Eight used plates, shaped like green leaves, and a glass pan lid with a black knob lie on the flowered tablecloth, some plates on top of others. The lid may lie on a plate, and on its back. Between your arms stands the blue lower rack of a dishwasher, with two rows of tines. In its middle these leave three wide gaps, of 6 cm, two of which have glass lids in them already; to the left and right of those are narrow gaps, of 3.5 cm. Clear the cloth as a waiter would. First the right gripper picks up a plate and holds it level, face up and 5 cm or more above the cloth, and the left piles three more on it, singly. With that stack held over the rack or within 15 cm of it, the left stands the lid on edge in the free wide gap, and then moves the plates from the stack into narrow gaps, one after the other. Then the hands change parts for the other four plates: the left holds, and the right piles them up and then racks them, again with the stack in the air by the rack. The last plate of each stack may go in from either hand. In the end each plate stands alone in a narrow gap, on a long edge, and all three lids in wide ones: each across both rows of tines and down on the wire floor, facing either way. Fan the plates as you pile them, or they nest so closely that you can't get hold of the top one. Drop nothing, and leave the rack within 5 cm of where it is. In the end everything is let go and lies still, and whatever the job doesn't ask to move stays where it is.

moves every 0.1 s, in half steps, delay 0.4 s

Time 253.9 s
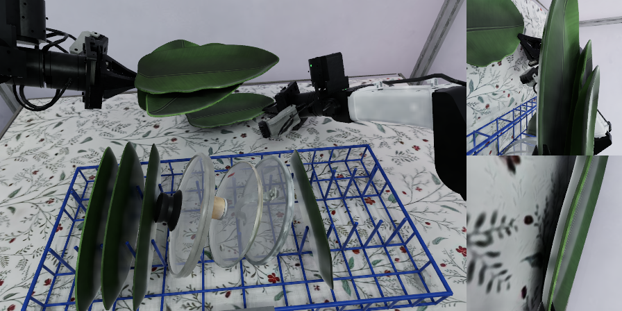C547 R518621405427547550463412530002 L460574368585539535541409504002

R496506500
R496508500
R496508500
R498510500
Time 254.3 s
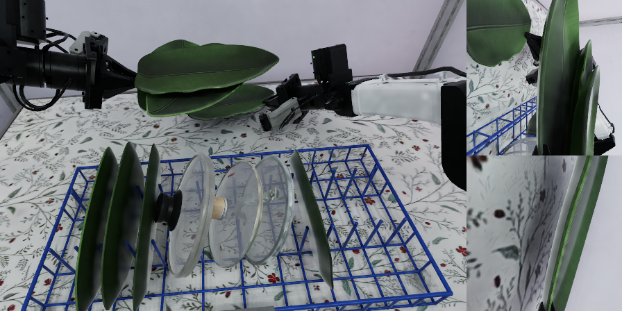C547 R518615405427544551464410527002 L460574368585539535541409504002

R500510498
R500512500
R500512498
R500510500
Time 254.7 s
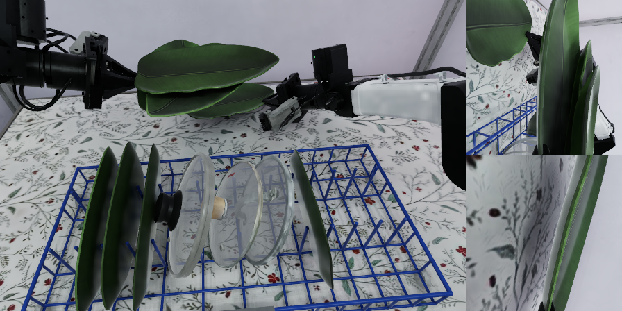C547 R518615406426543552465410525002 L460574368585539535541409504002

R500510500
R502502498500502500498
R502492496504502500498
R514476503508508503498
R525454512514514507498
R550404524523526512498
R572358533533536518498
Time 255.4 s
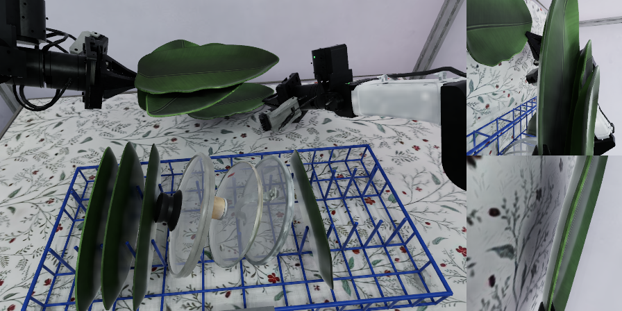C547 R518615406426543552465410525002 L460574368585539535541409504002

R565358539533534516498
R585342542535540519498
R599346539535544521498
R611358520527548520498
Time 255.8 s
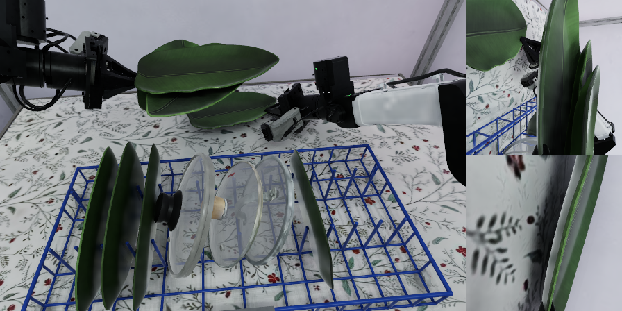C547 R520619403428544553465410526002 L460574368585539535541409504002

R587386520521538516498
R587374520523540516498
R585364514523538516498
R594360499521540516498
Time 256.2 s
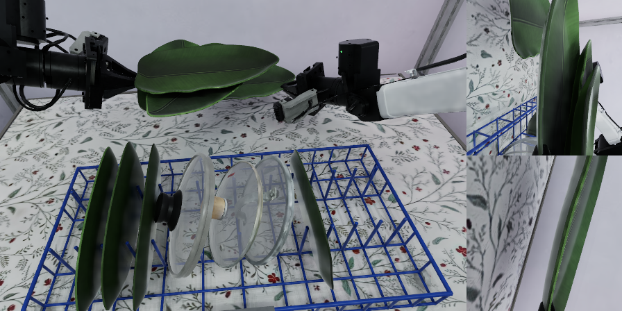C547 R531603405434531568475405519002 L460574368585539535541409504002

R578380504517534513498
R580374500515534513498
R579378494509536513498
R576376475495542514498
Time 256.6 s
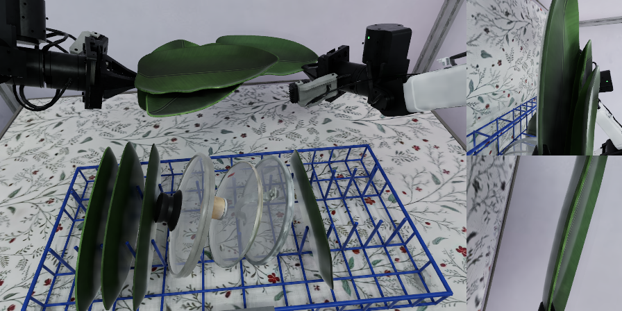C547 R542589405443523579482403515002 L460574368585539535541409504002

R573360465485548517498
R557358454479552519498
R542372445472554520498
R520396439469554518498
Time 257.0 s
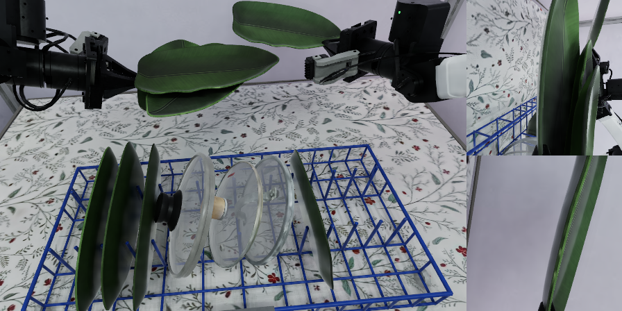C547 R550575403451517585487402512002 L460574368585539535541409504002

R499414434467552518498
R487434429469550514499
R487444427471550512499
R498454440477548508498
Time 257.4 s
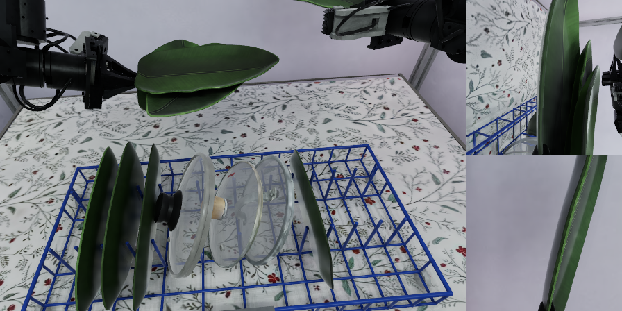C547 R556552395468522592497403522002 L460574368585539535541409504002

R492468441480546505498
R486476441482546501498
R482482445484544499498
R470482444490542497498
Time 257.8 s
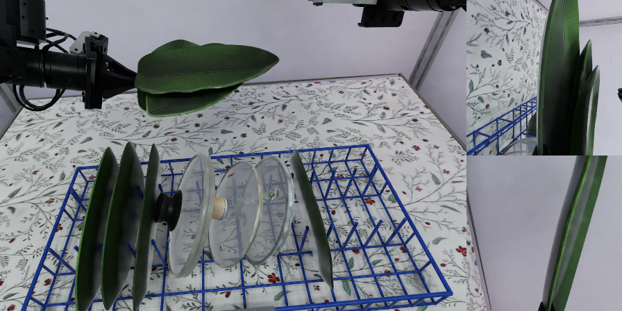C547 R549545386478533592505406535002 L460574368585539535541409504002

R468490448492540497498
R465506451492540493498
R482520471491536491498
R478522470495534490498
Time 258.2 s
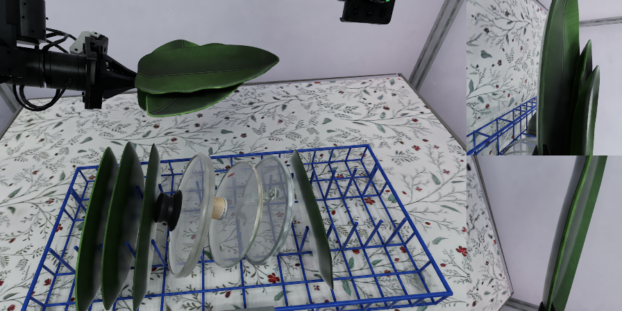C547 R540540375489542590511410543002 L460574368585539535541409504002

R476520470499532490498
R463514463503532490498
R468508470505528490498
R462510471509524491498
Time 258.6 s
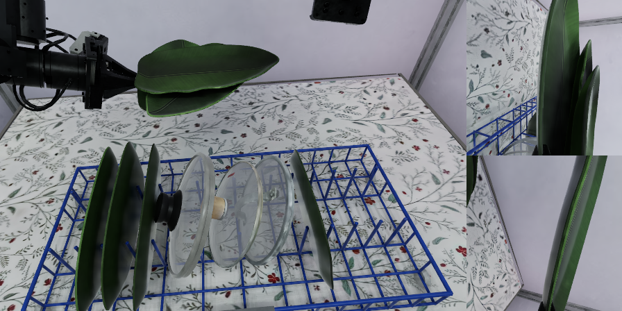C547 R531539367495545589513412545002 L460574368585539535541409504002

R466516471511524489498
R456518469513524489498
R464512477513522491498
R458518477513516491498
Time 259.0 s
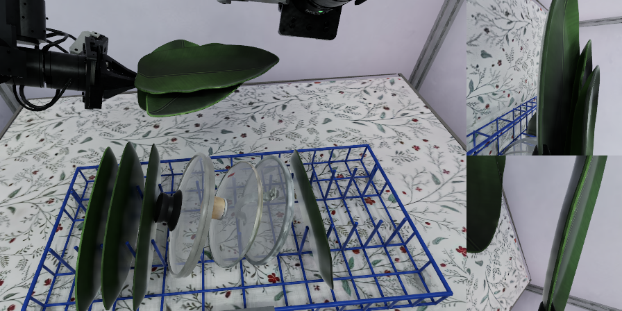C547 R522541361500547588514412546002 L460574368585539535541409504002

R462524477511512489498
R460528477511510489498
R461528481511510489498
R465534483509508489498
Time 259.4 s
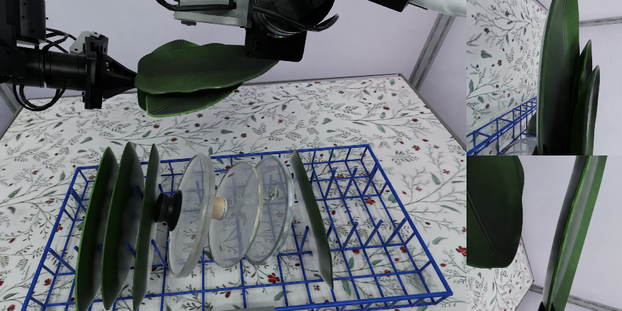C547 R512544355501545589512412545002 L460574368585539535541409504002

R477534490509508489498
R488528497509508491498
R492530499507510488498
R496530500507508488498
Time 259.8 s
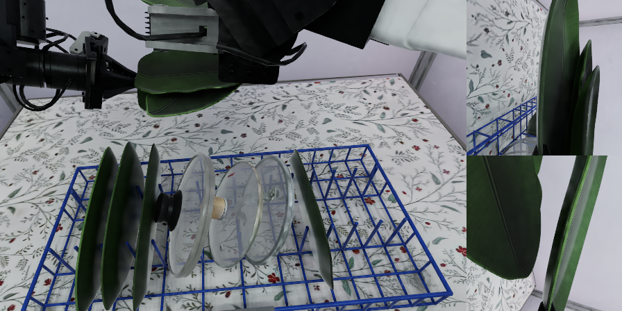C547 R503549349498546589507411546002 L460574368585539535541409504002

R496526500507508488498
R494530500505508488498
R496528500505508486498
R494526500505506486498
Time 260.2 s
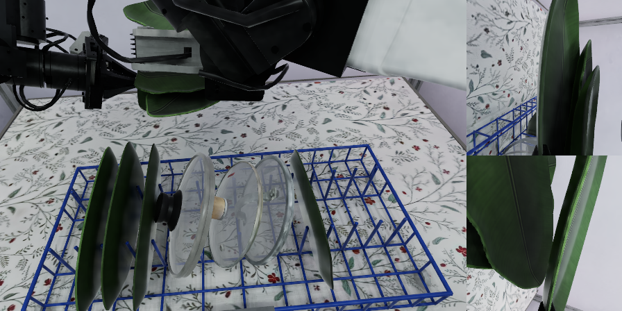C547 R500551347497546589506411546002 L460574368585539535541409504002

R494530500505506486498
R496530502505506486498
R500530504505508488498
R502528506505508488498
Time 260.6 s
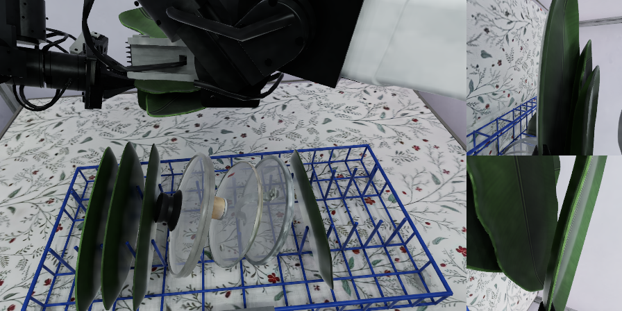C547 R499553346496546589505412546002 L460574368585539535541409504002

R504524506505510488498
R504522506505510488498
R504522506505510488498
R504518506505510490498
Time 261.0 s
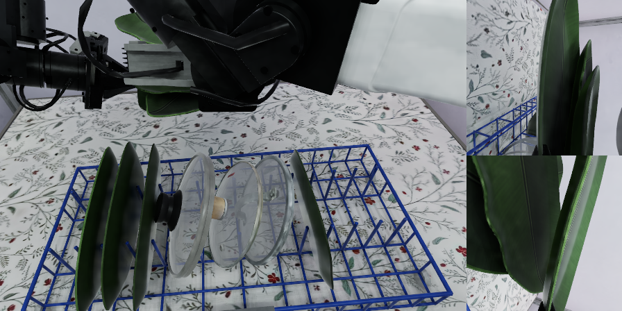C547 R498554345495546588503412547002 L460574368585539535541409504002

R508506505507508492498
R512490505506508496498
R514480503506508498498
R512482503506506500498
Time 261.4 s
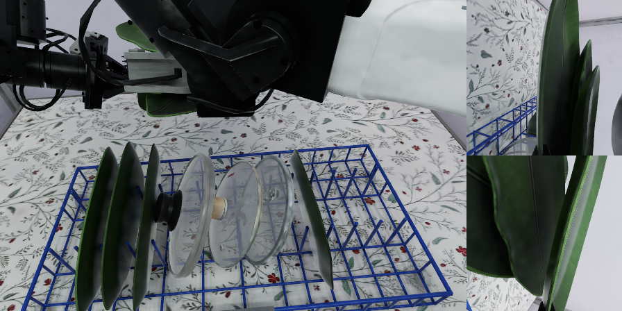C547 R497557346496547588501412547002 L460574368585539535541409504002

R508484501
R504490500
R500492500
R500492500
